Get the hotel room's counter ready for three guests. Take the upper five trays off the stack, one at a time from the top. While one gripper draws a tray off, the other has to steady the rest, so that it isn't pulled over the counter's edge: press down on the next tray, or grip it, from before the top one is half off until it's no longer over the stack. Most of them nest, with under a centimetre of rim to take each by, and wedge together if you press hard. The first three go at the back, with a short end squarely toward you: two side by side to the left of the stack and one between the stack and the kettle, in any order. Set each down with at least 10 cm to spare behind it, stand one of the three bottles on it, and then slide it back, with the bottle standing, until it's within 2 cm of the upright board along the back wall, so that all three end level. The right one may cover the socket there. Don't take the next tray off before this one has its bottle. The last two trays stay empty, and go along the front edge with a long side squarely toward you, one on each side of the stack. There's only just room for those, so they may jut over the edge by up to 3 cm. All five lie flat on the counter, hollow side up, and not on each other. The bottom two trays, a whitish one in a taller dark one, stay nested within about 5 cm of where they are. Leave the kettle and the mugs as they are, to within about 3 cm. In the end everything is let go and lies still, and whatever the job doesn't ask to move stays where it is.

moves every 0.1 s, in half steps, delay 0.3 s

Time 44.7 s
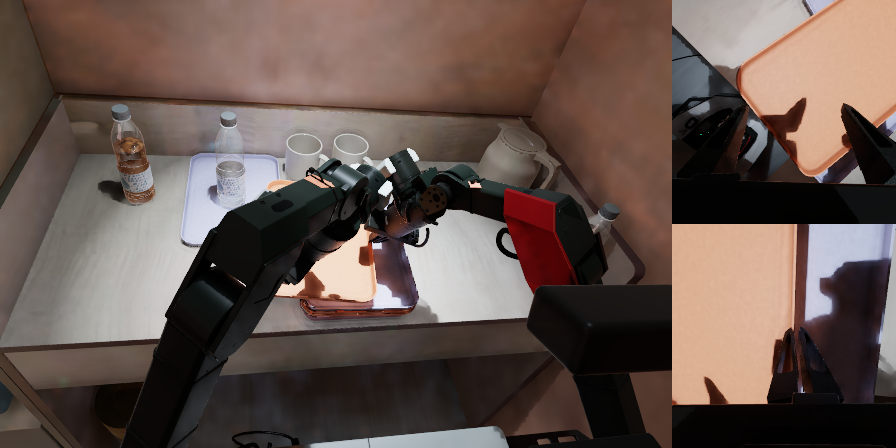C545 R536655395471589536595530502002 L499640365476589539553478582089

R498486500 L501506490
R498486500 L501506490
R498488500 L501504492
R498490500 L498502496
R498492500
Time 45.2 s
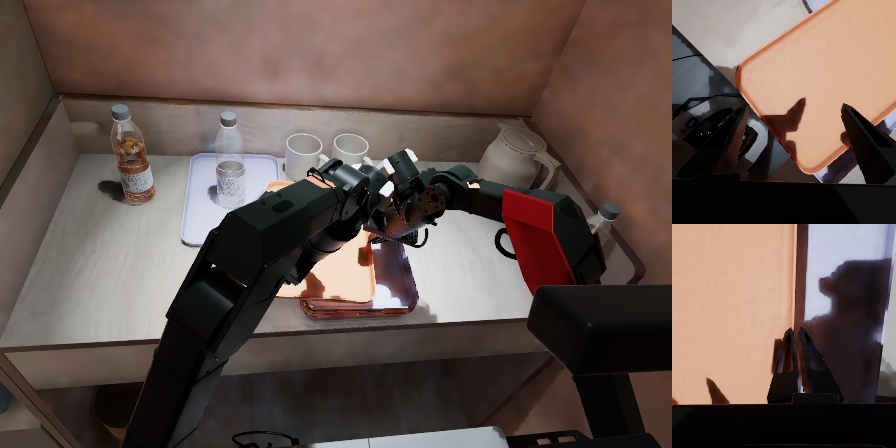C545 R536655395471589536595530501002 L500640365475589539553479582089

hold
hold
hold
hold
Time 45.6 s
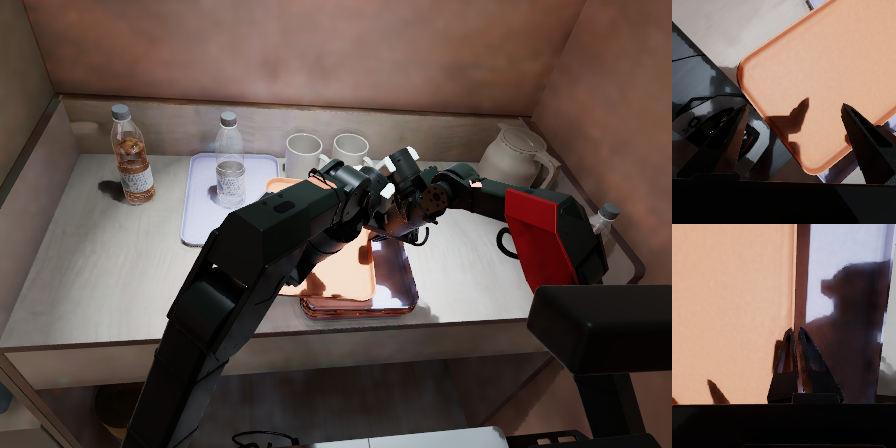C545 R536654395470588536595531502002 L500640364475589538553479582089

L507506493499490494460
L513510487499480488460
L520518480499474486460
L523520476500470484461
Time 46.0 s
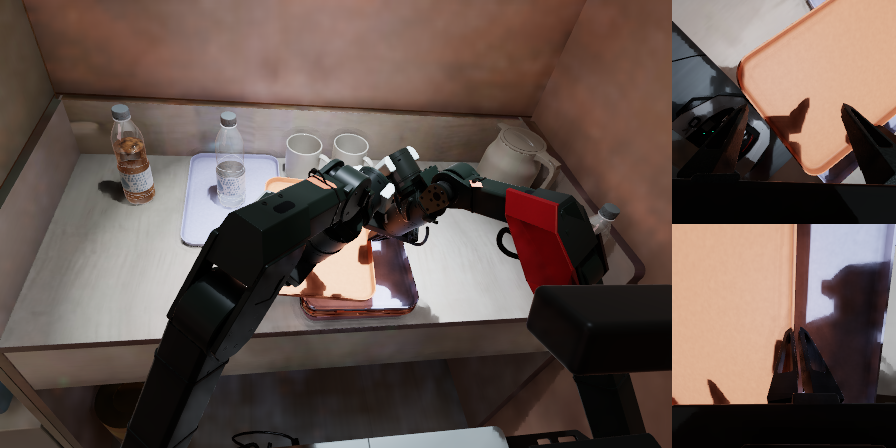C545 R536654395470588536595531502002 L500640364475589538550479584076

L525522474498468482474
L523522474498468482489
L522524478498470482500
L522524478500472484500
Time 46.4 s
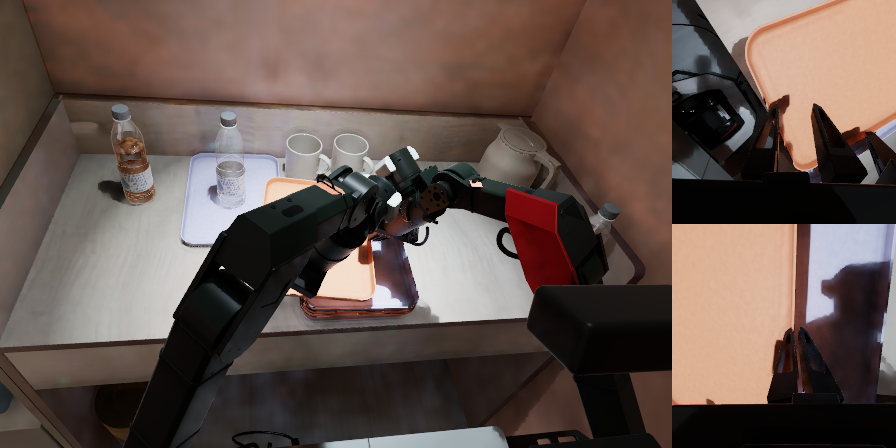C545 R536654395470588536595531502002 L504644360478592533527473592019

L520526486499476486500
L519528488499484488500
L511520495499490492500
L506518497
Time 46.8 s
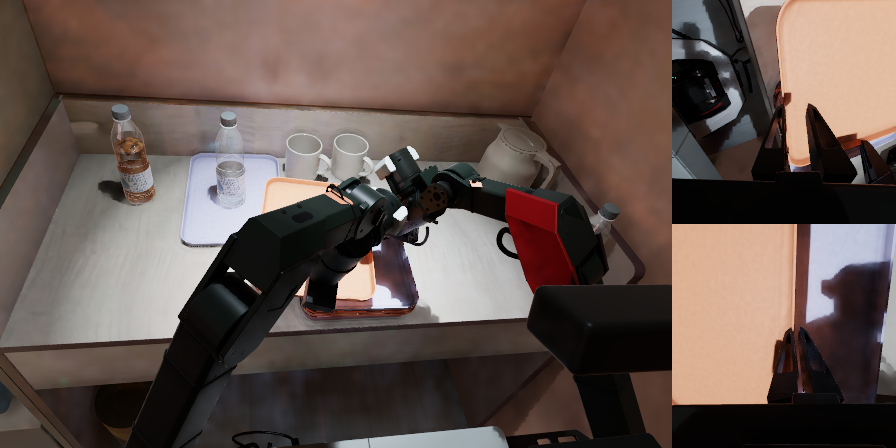C545 R536654395470588536595531502002 L507648356483594528504472596018

L506516503
L506518503
L506518503
L504518502
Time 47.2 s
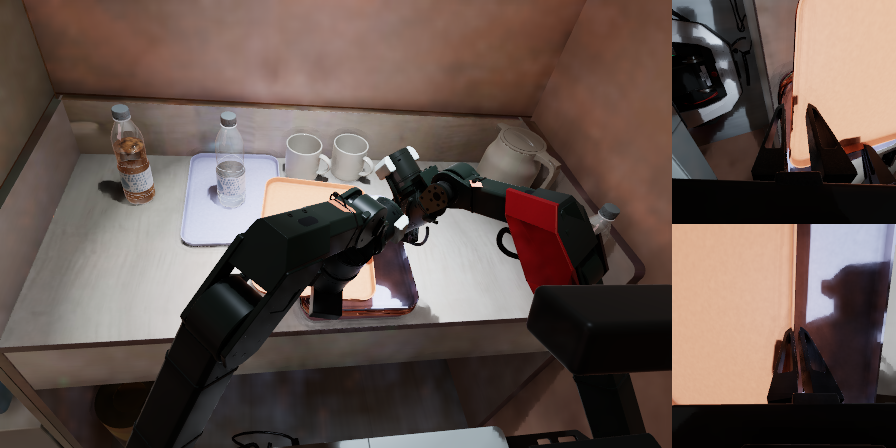C545 R536654395470588536595531502002 L509651356485595527499472596018

L504514502
L504510500
L504508502
L502506500500498500482
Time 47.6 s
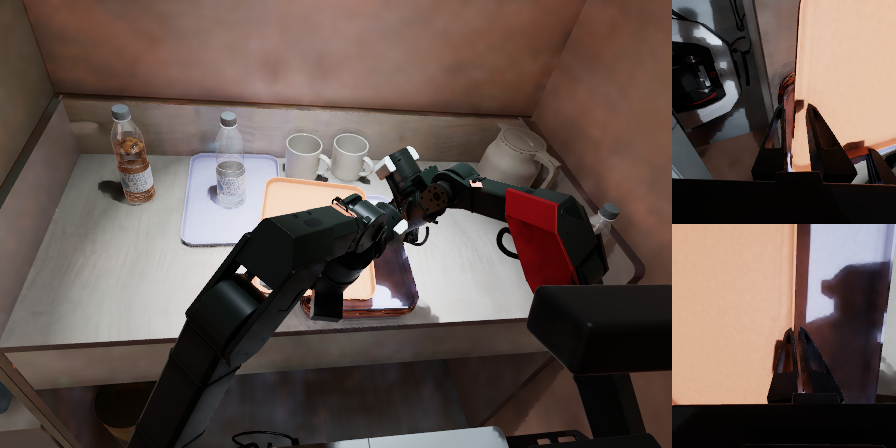C545 R536654395470588536595531502002 L509654356484595527499472596018

L502504500500498500482
L502502500500500500494
hold
hold
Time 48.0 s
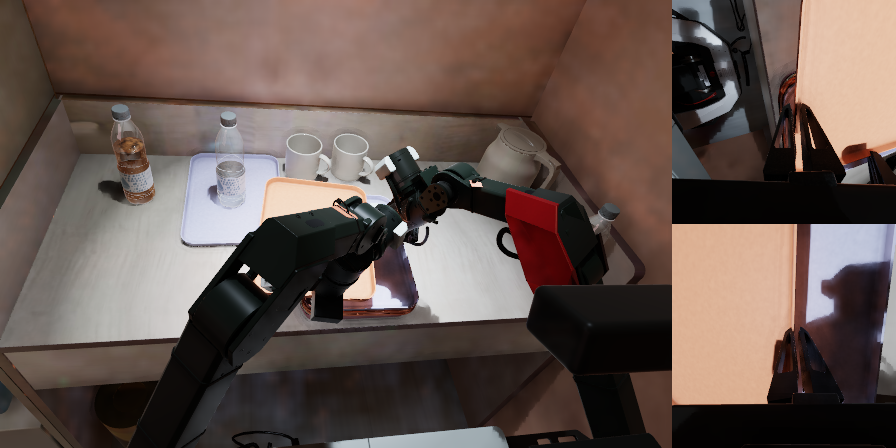C545 R536654395470588536595531502002 L509655357484595527498472596001

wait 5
R500502500500502500517
R500500500500502500517
R500502500500500498512
R502504498
R502506496 L500494502
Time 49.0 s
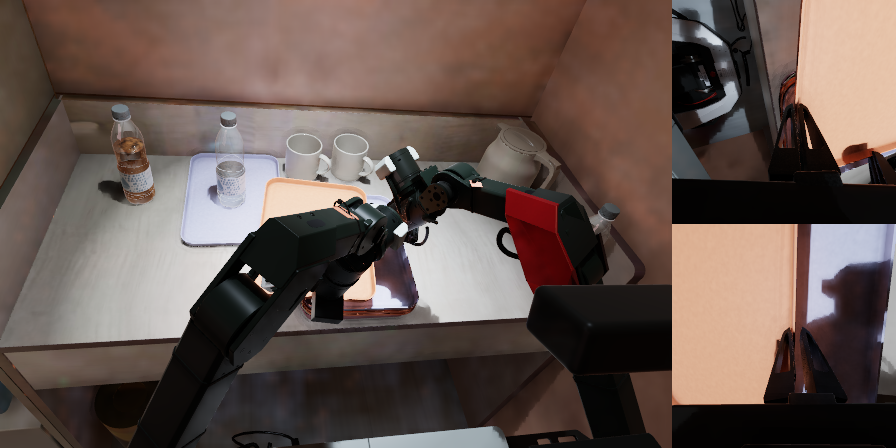C545 R536653395470588537595532501016 L510656356484595526499474596001

R502506496 L500494502
R502504498 L500496502
R505490494
R509478489
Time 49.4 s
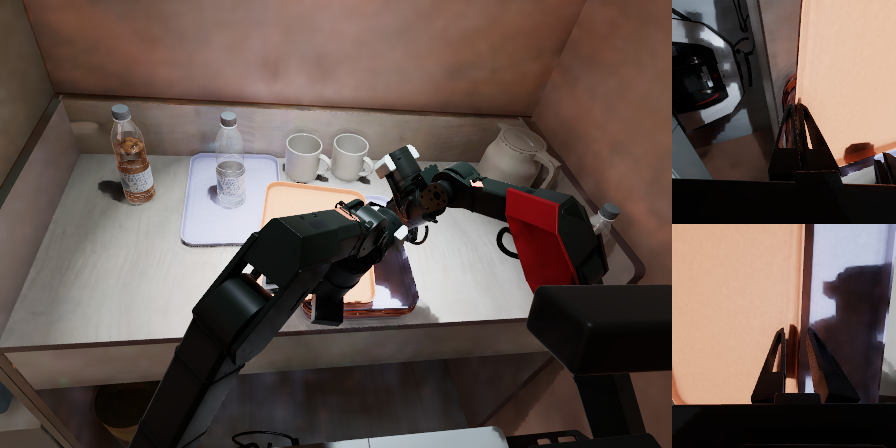C545 R536653395470588537595532501017 L510656356484595526499474597001

R518452484507498495500
R524430480515496489500
R538408482522494486540
R548396485524494484540
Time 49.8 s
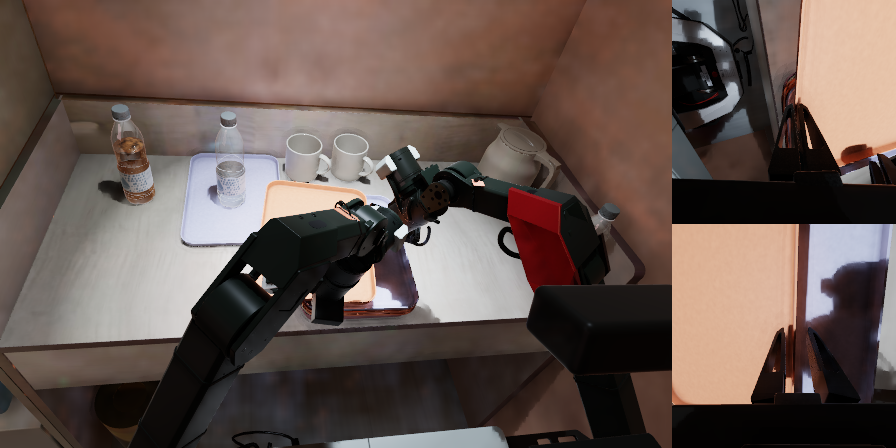C545 R538651393473589537596529501017 L510656356484595526499474596001

R555394492524496484540
R555398496524496486540
R544416499521498490527
R538432500517498492511
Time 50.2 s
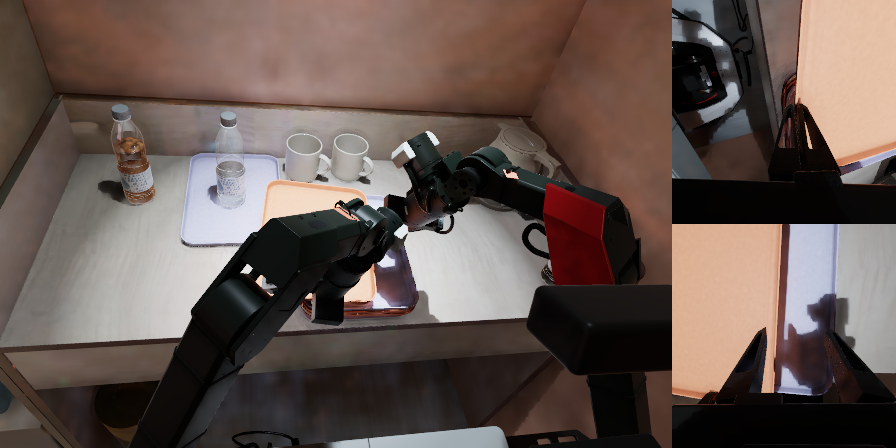C545 R547636391483586548599515508062 L510656356484595526499473596001

R522460500509498495500
R510480501
R504494502
R504500502
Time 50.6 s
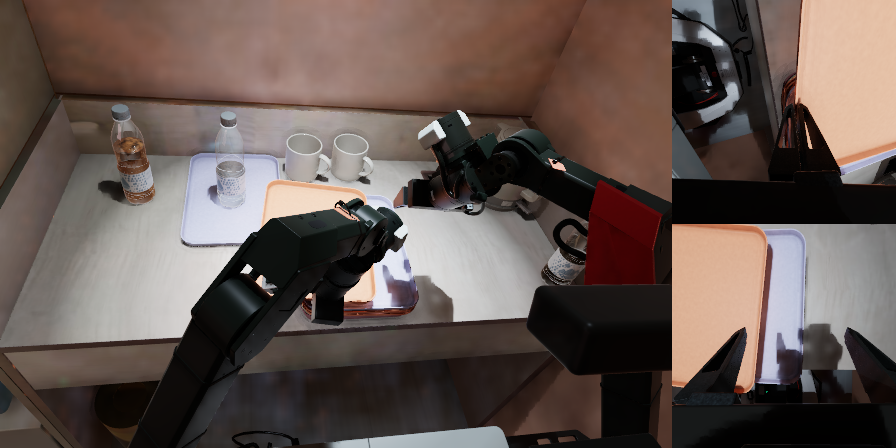C545 R553623390487582556599507512089 L510656356484595526499473596001

R504500502
hold
hold
hold
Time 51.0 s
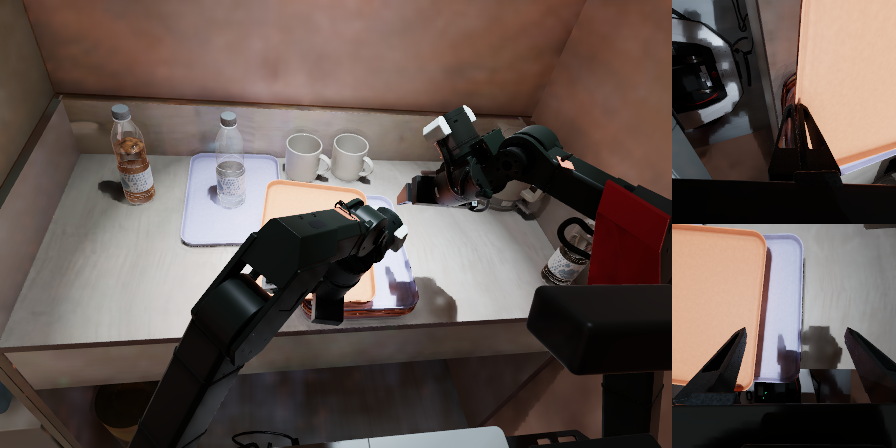C545 R553623390487582556599507512089 L510656356484595526499473596001

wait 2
R502524504495500506460
R505548509489500509460
R515566510485500509460
R517570514485500509462
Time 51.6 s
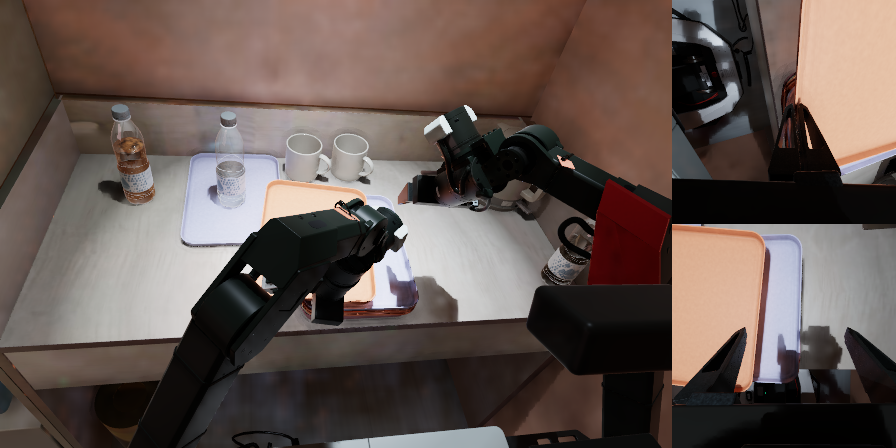C545 R553623391486581557599509512076 L510656356484595526499473596001

R517570514485500509474
R515568514485500509489
R515570512483500508500
R515574512483500508500
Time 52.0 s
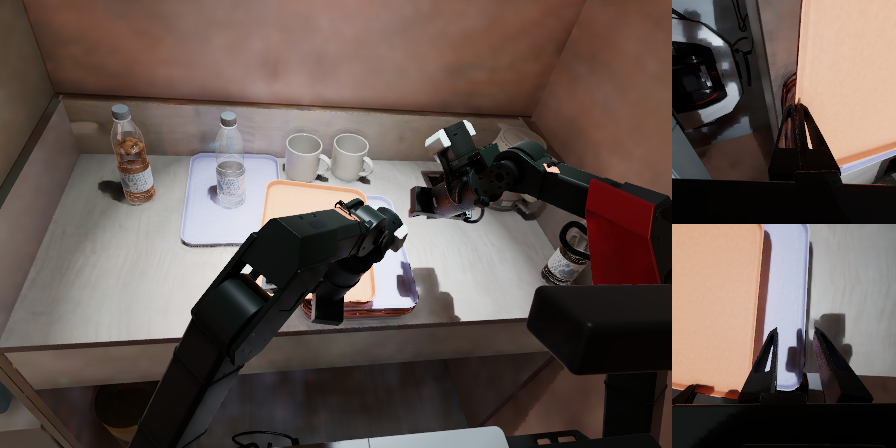C545 R554635393479585549598517512020 L510656356484595526499473596001

R515576514485500509500
R515572514485500507500
R513550509490502503500
R505542511492502501500
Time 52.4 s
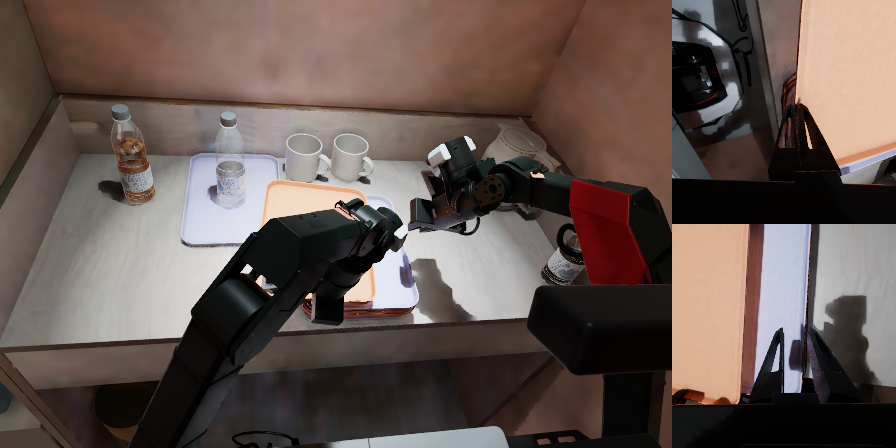C545 R556647395472587540596525512019 L510656356484595526499473596001

R497540508494500503500
R497538508
R499536506
R498530504
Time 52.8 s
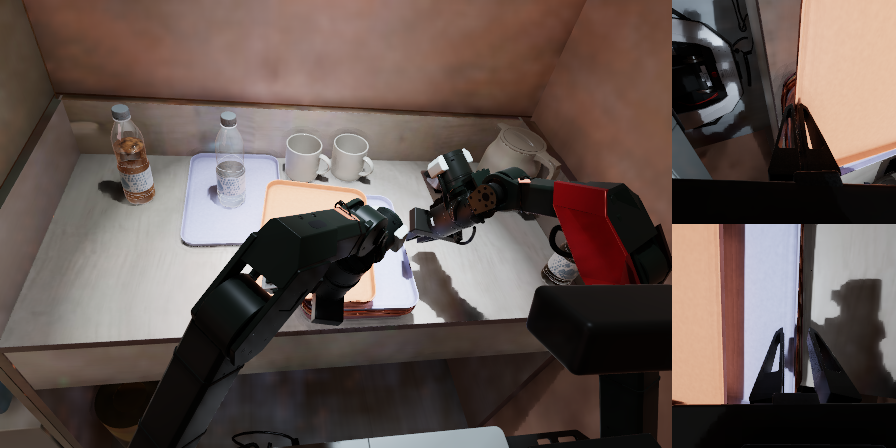C545 R557655397470588536595528511019 L510656356484595526499473596001

R496524504
R496522504
R494520503496500500500
R494518503
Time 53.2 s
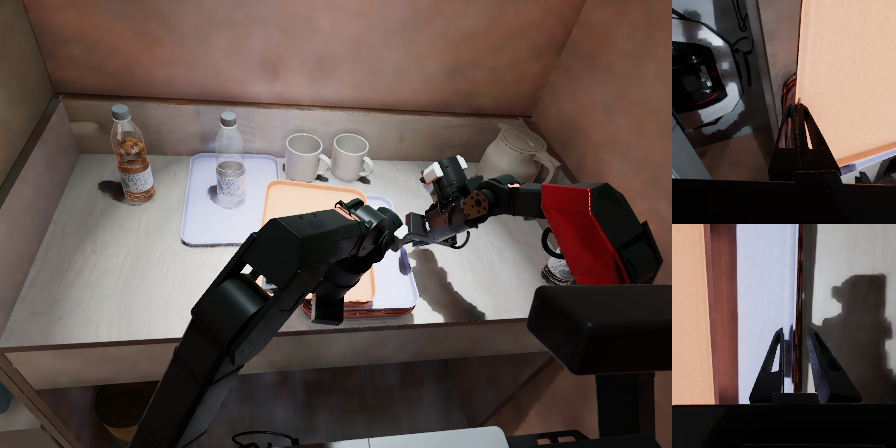C545 R557659399470589536595528510019 L510656356484595526499473596001

R496516502
R496512502
R496506500500500502481
R496504500500500502481
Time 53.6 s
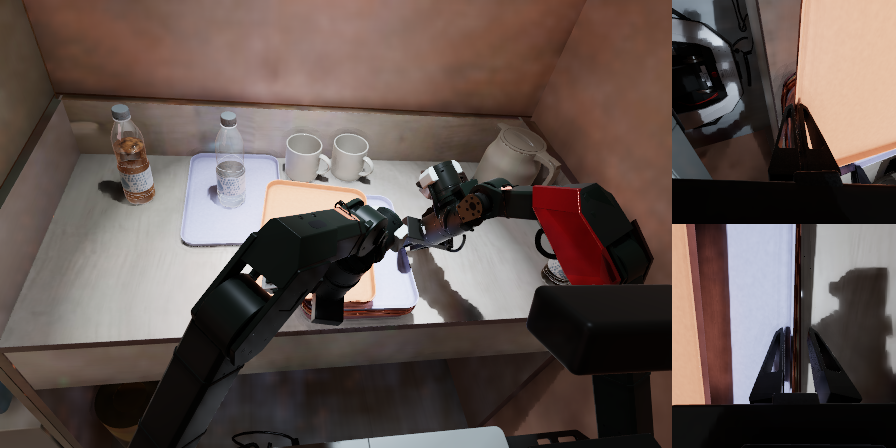C545 R556663399471590534596528510019 L510656356484595526499473596001

R496502500500500502493
hold
hold
hold
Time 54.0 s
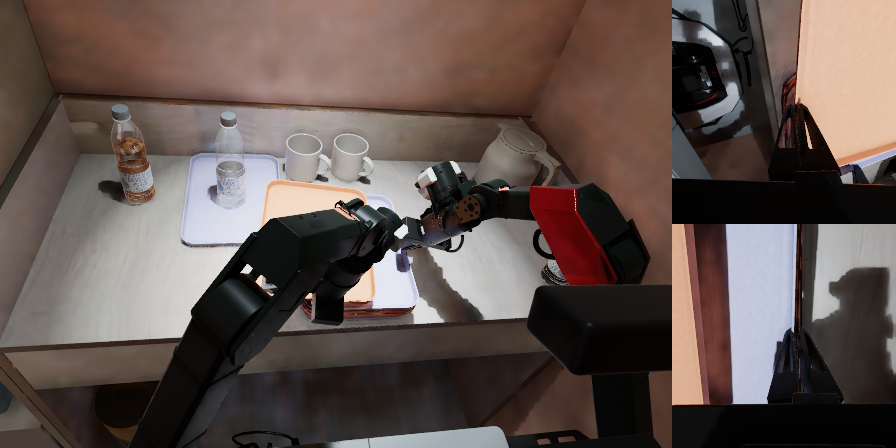C545 R556663400470589534595528510002 L510656356484595526499473596001

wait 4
L474502495500498500499
L447502490500494498499
L427502486500492500499
L425502484500492500499
L427504482498494500499
L427504484498492498499
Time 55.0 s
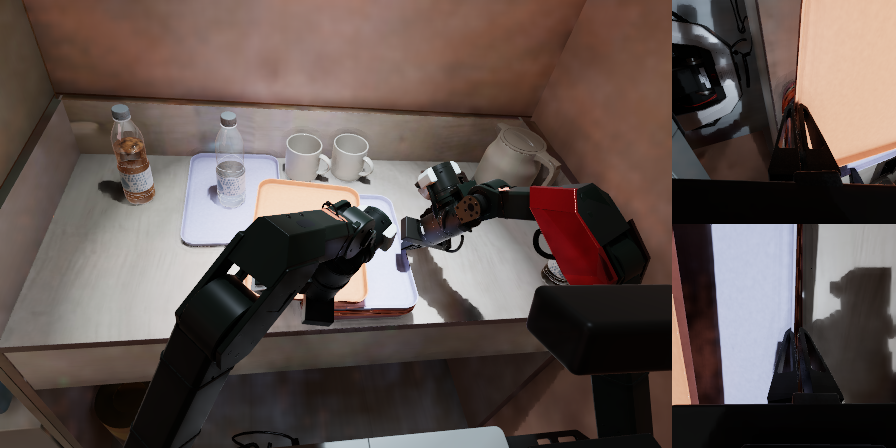C545 R556663400470589534595529510002 L502656355484595527496472596001

L427506484498492498499
L429506485500492498499
L429506485500492498499
L429504485500492498499
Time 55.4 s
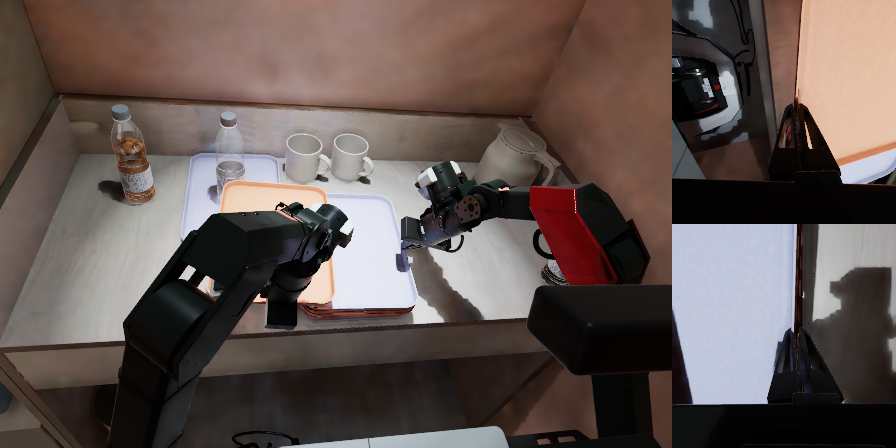C545 R556663400470589534595529510002 L488657352483595526493473596001

L429506485498494498499
L429508487
L429510487500496498499
L431512487
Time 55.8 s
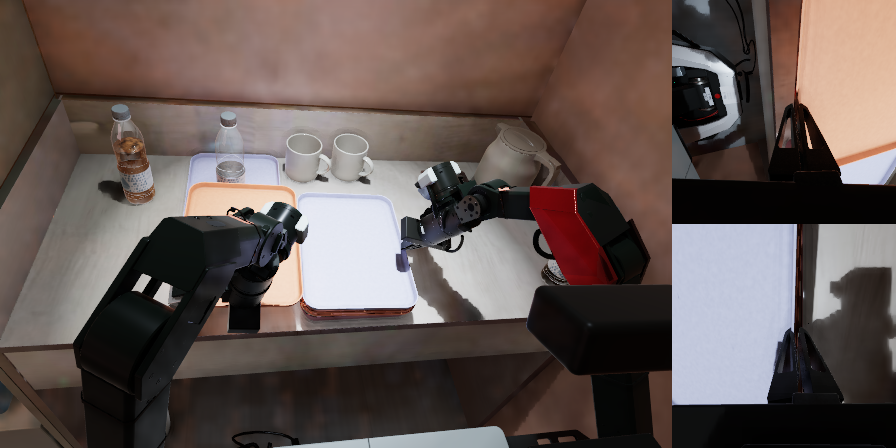C545 R556663400470589534595529510002 L475657350482595525489472595001

L431512487
L431514487
L431512489
L431512489
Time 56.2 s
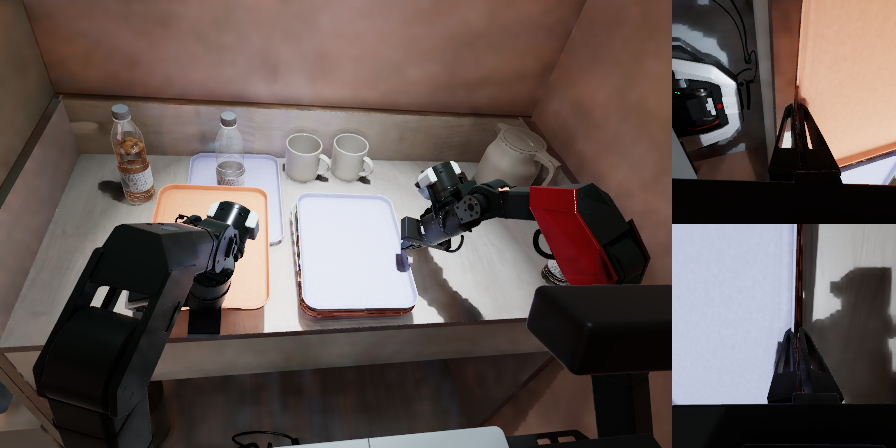C545 R556663400470589534595529510002 L461659348482595525488472595001

L431512489
L431512489
L433512489
L433512491
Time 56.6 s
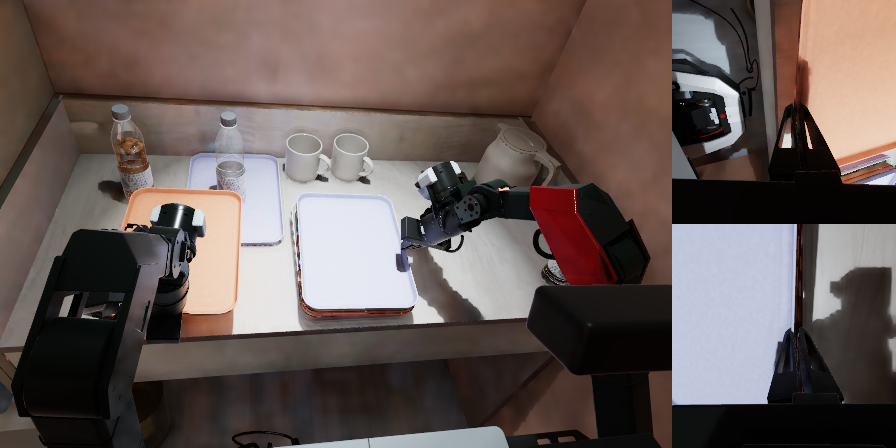C545 R556663400470589534595529510002 L447661345482595525488473595001

L432516493
L432518495
L432520499
L433522503
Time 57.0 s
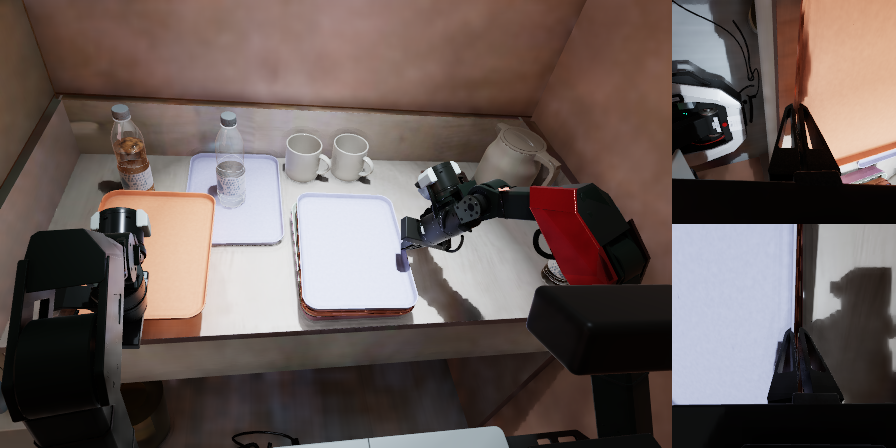C545 R556663400470589534595529510002 L434663344482595525488472595001

L435524507
L441524510
L459520508
L475522507
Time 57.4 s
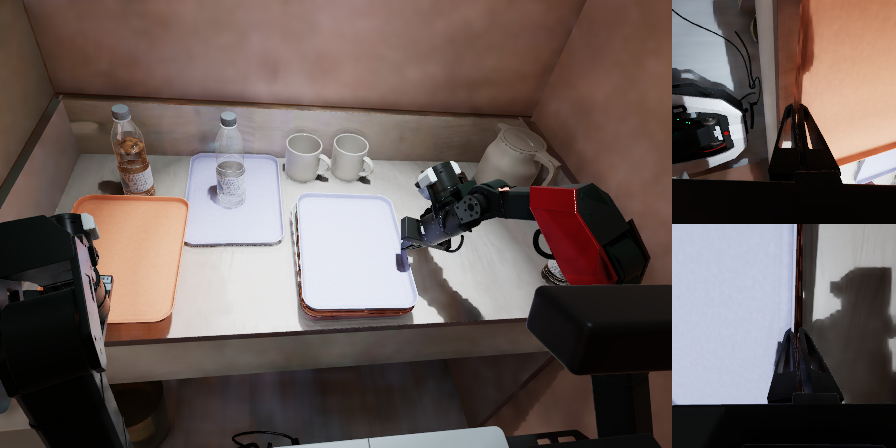C545 R556663400470589534595529510002 L421667343482595525488473595001

L483526506
L487528505
L492526501
L496518504
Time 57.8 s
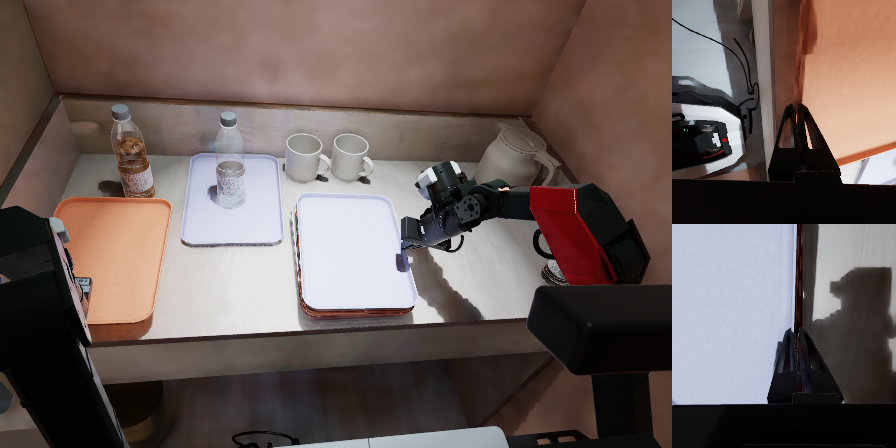C545 R556663400470589534595529510002 L414671344482595525487472595001

L498516504
L502516502
L504518502
L504518502
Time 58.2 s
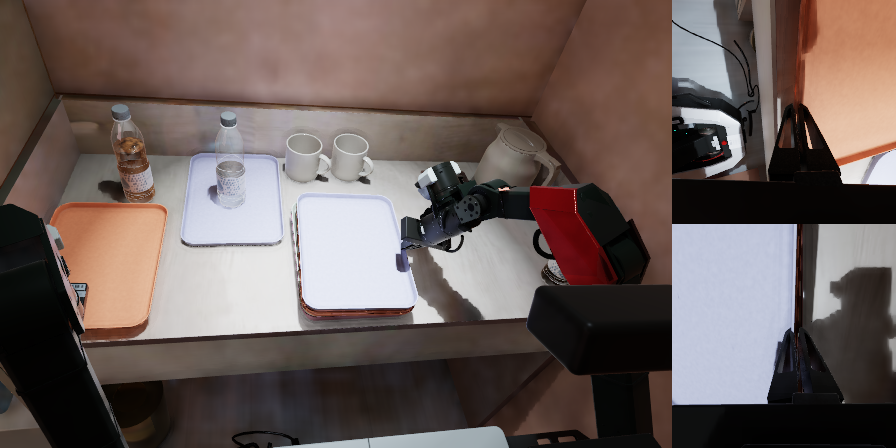C545 R556663400470589534595529510002 L412675344482595525487473595001

L504514502
L506510503
L504506502
L504504502500500498517
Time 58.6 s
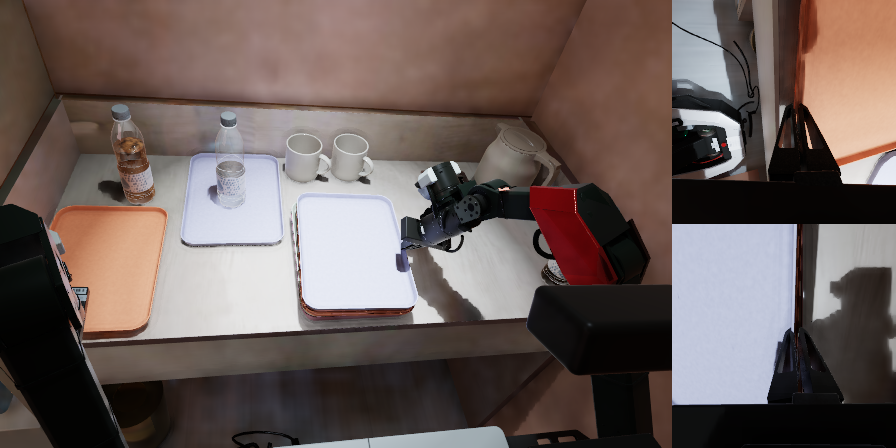C545 R556663400470589534595529510002 L412678344482595525487473595001

L504504502500500498517
L504504502500502498512
L506504501
L504504500
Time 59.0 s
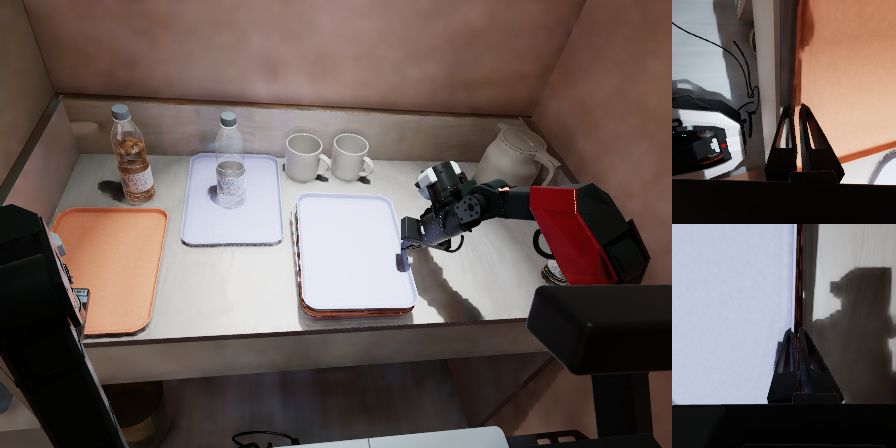C545 R556663400470589534595529510002 L412678344481595525487472595016

L504502498
hold
hold
hold
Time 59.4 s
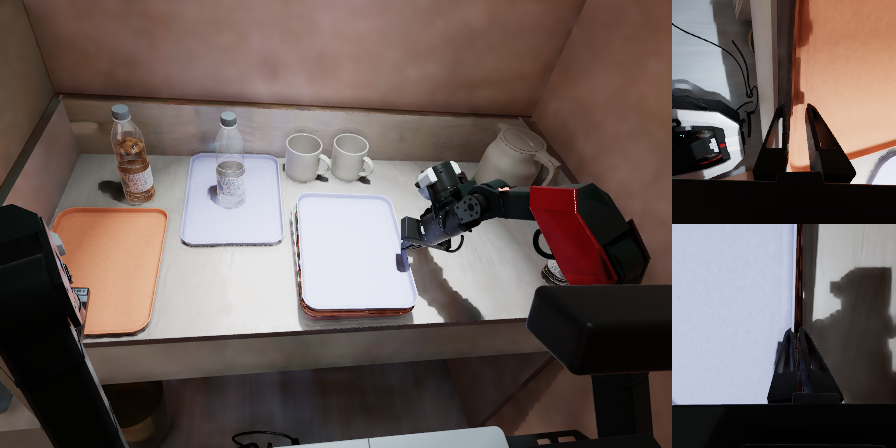C545 R556663400470589534595529510002 L412678345482595526487472595017

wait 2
L502488496
L505474492
L507454495505506509500
L506442499508516519500
L504440521509522525500
L504446543511524529500
L502452561511524529540
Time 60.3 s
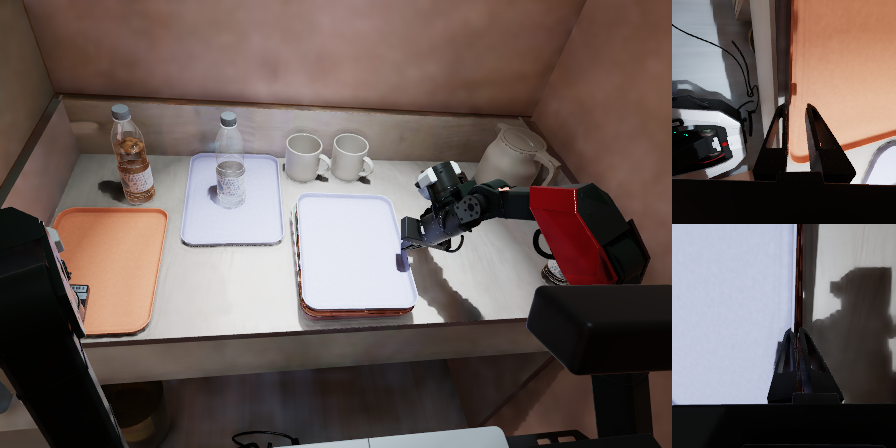C545 R556663400470589534595529510002 L413671344479593529493469595017

L499454566511524527540
L499456570511524527539
L499458570511522527519
L499460570509522527508
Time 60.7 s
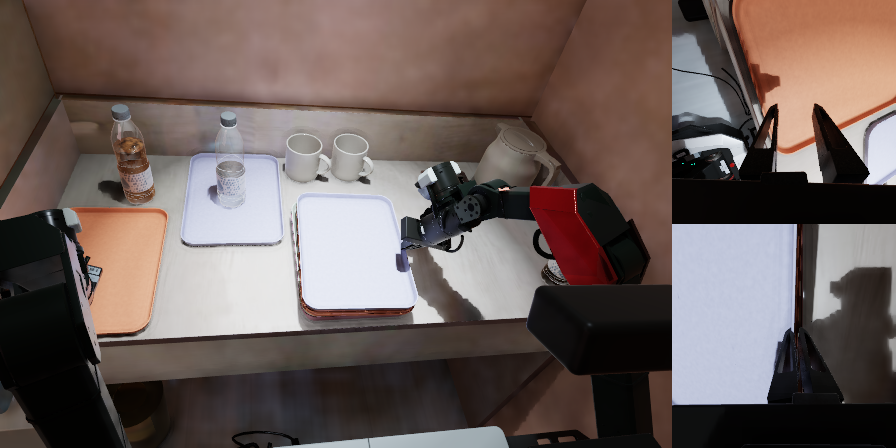C545 R556663400470589534595529510002 L414662353468587539516464592050

L499462568509522525500
L499462570509522525500
L497462570511522525500
L497462570511522525500
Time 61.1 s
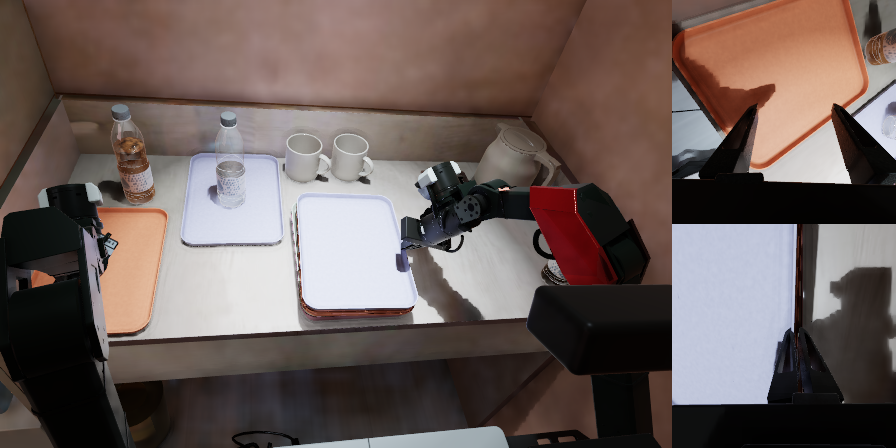C545 R556663400470589534595529510002 L414654366461577551537463585069

L497462568509520525500
L499462568509520525500
L501460570511520525500
L499462568511520525500
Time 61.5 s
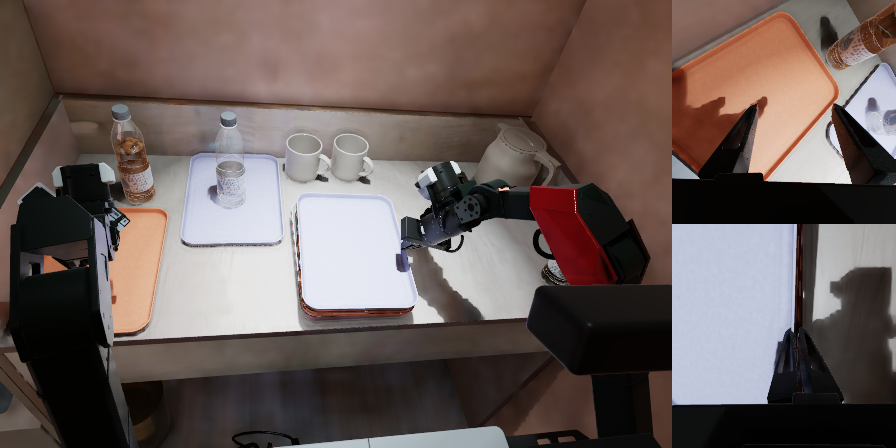C545 R556663400470589534595529510002 L413647379457566562556466575069

L499462570509522525500
L499464570510522523500
L501462570512522523500
L501462568512522523500
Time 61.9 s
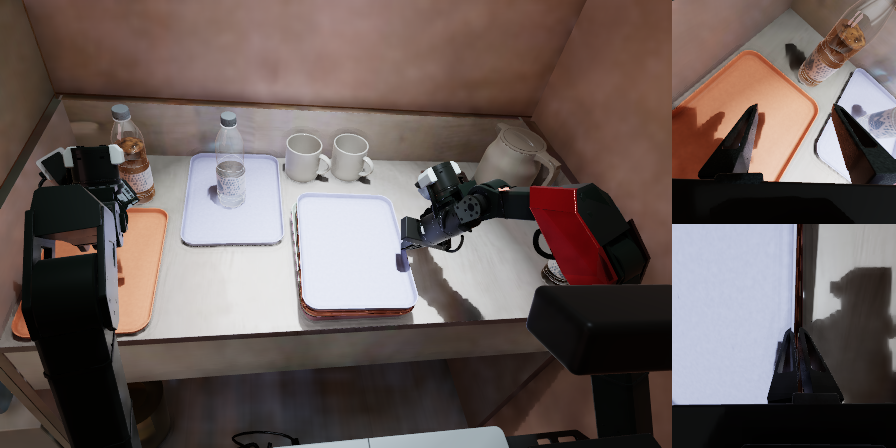C545 R556663400470589534595529510002 L413640392457554572573474563069

L501462568510522523500
L499462568510520523500
L500464562510518521500
L501476546509512515500
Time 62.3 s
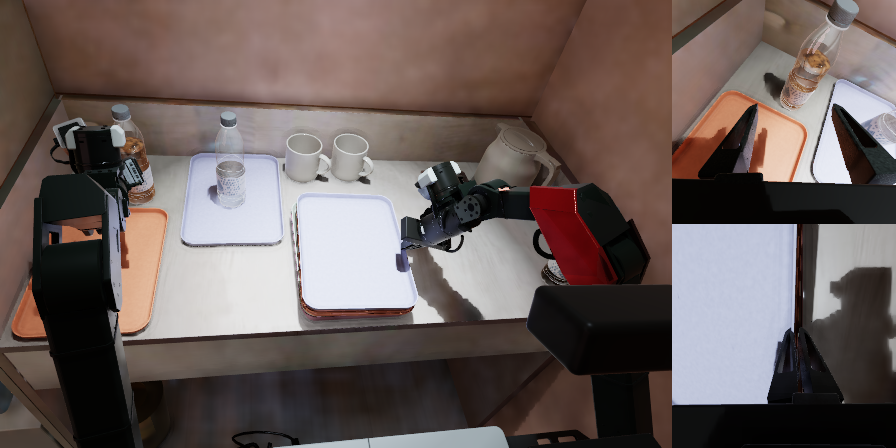C545 R556663400470589534595529510002 L413632406461542582586483549069

L500480536507510513500
L503484532505510511500
L501484530505510509500
L500486524503508508500
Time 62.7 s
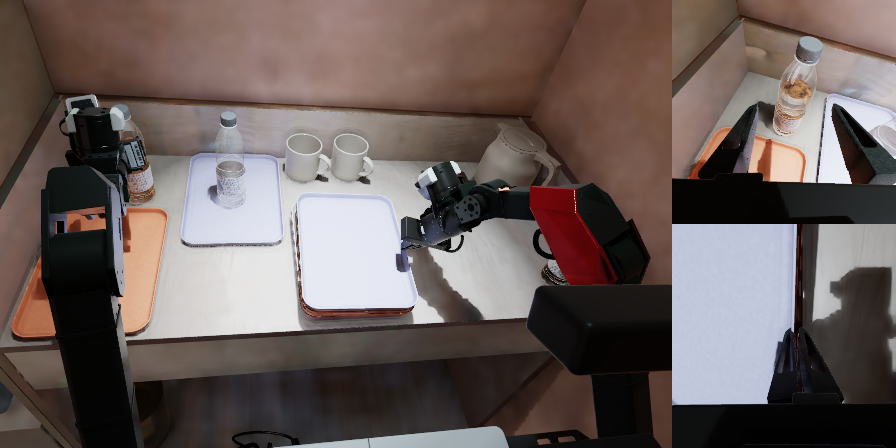C545 R556663400470589534595529510002 L413627415465533588592492539069

L498488518503506506500
L500490516504504504500
L501494514502504504500
L498492516501504506500
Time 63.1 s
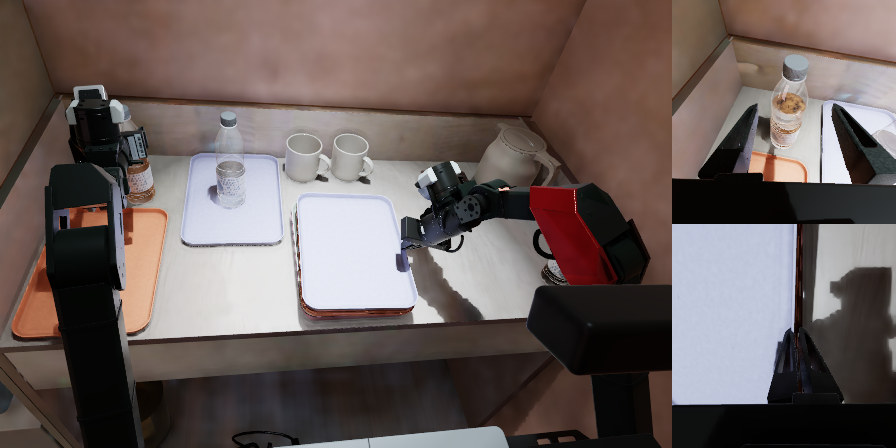C545 R556663400470589534595529510002 L413624420469529590594497533069

L498492516504504504500
L499494512502504502500
L499500506
hold
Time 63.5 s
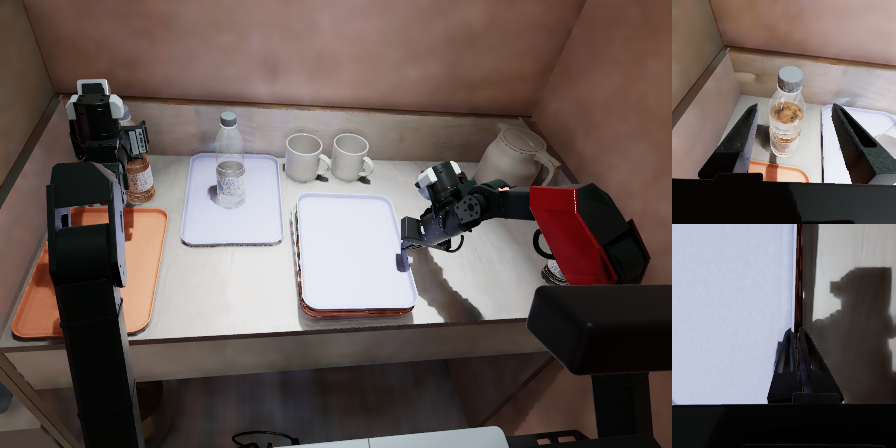C545 R556663400470589534595529510002 L414623423471527592595499531069

hold
hold
hold
L492506519500498500485
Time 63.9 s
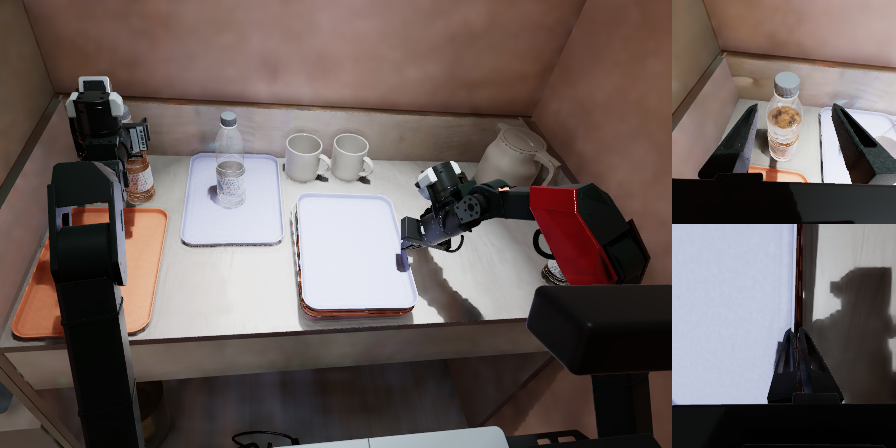C545 R556663400470589534595529510002 L414622424472526592596500529069

L484512539500498500485
L481518550500500500491
L481518552
L481512548
L482508542
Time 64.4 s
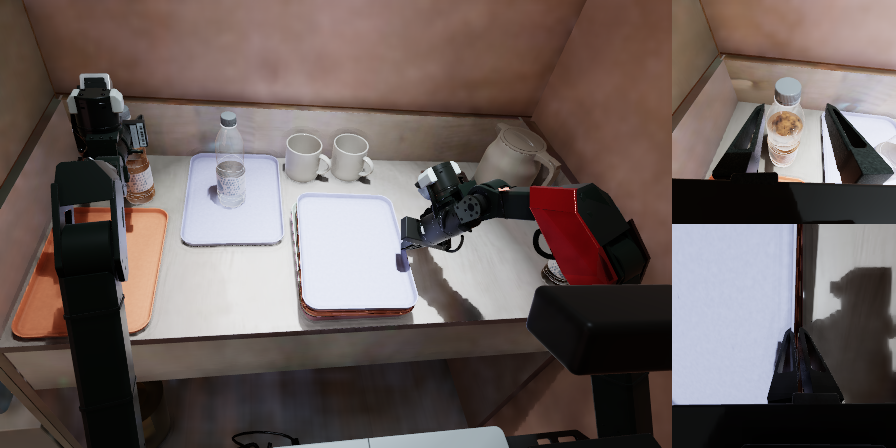C545 R556663400470589534595529510002 L412624429472527592596500529055

L489502527
L495498512502498502465
L498498502500498502465
L498496500500500500478
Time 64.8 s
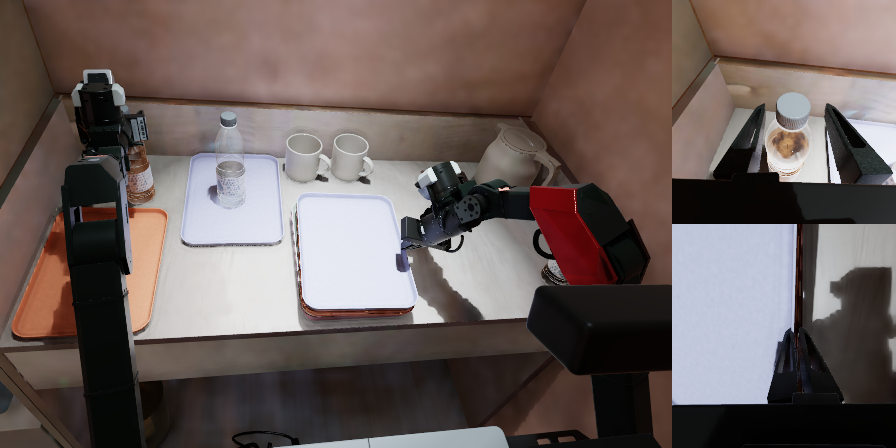C545 R556663400470589534595529510002 L409627437472527592596500529055

L498496500502500500488
L500494500502500500489
L500496500502500500489
L500496500502500500489
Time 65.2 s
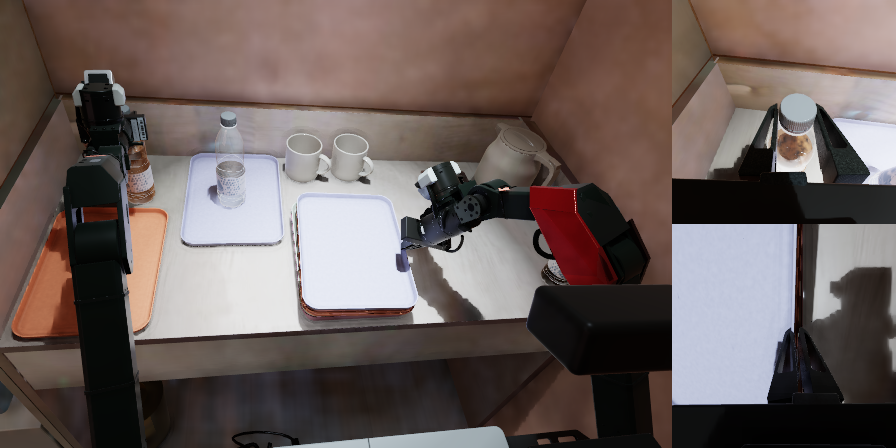C545 R556663400470589534595529510002 L409628438471527592596500530031

L500480500
L500464500
L500450500
L500436502
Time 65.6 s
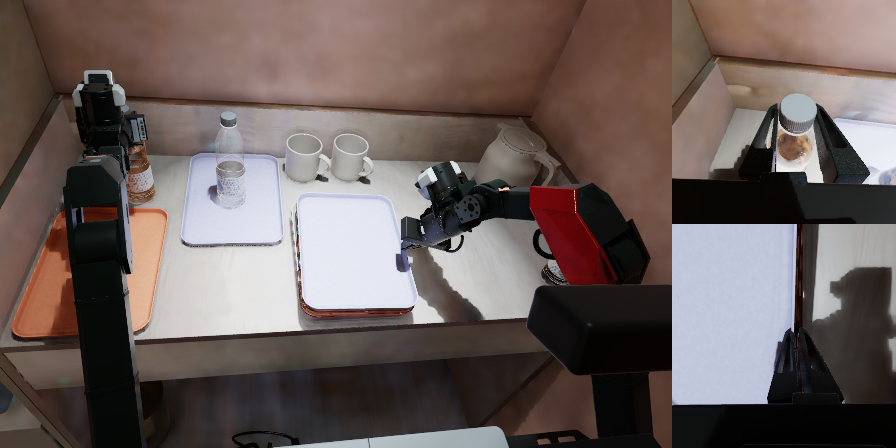C545 R556663400470589534595529510002 L409628438471528592595500530031

L500438502508500503490
L500446502510500503490
L498460500510500503490
L498464500510500503490
